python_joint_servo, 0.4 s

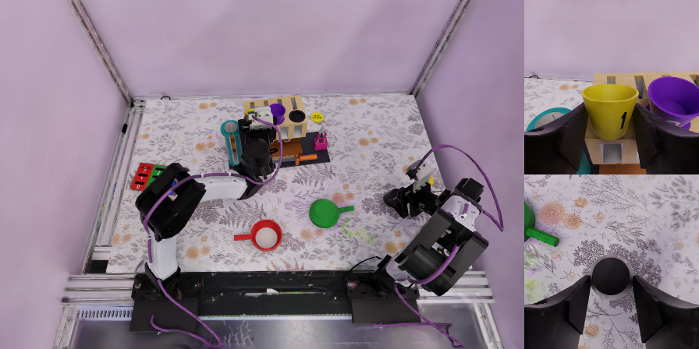R joints -45 75 36 -35 -56 -70, 246 -380 91, 70 47 -54, 55 -83 0, 49. L joints -46 110 61 59 -52 10, 442 52 236, 99 12 11, 13 -99 -2, 48. Camera -180 15 967, 50 2 -86, 0 -100 -2
right.servo_j([-0.783, 1.306, 0.637, -0.612, -0.981, -1.219])
right.gripper.move(0.049)
left.servo_j([-0.804, 1.916, 1.061, 1.029, -0.915, 0.170])
left.gripper.move(0.048)

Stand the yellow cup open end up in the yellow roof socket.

right.gripper.move(0.036)
left.servo_j([-0.794, 1.931, 1.088, 1.070, -0.907, 0.182])
left.gripper.move(0.038)
